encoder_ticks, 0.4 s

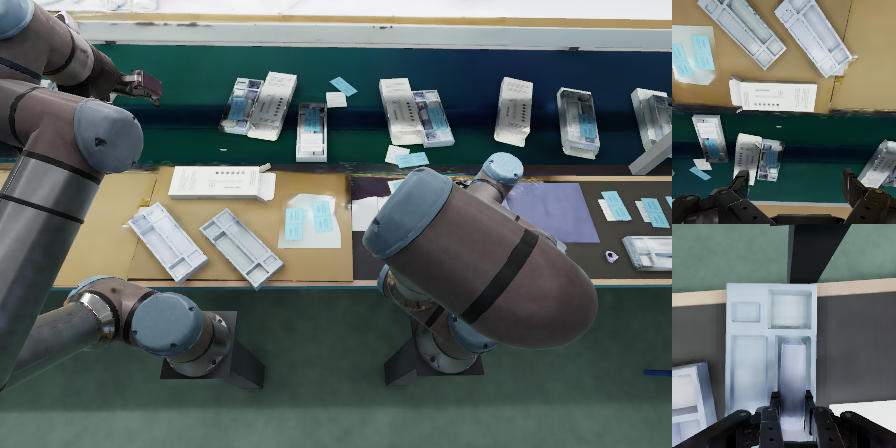R joints 49 -106 151 -135 -90 -36, 283 -374 38, 0 0 -100, 8 100 0, 26. L joints 73 -127 111 -103 -81 -16, 375 367 436, 50 0 -86, -2 100 -1, 88. Camera -175 -5 930, 49 -3 -87, -1 -100 2
2606,845,3769,510,1022,1643,26,2874,606,3316,873,1123,1864,88

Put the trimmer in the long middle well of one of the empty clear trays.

2607,860,3776,488,1022,1643,0,2874,606,3316,873,1123,1864,88
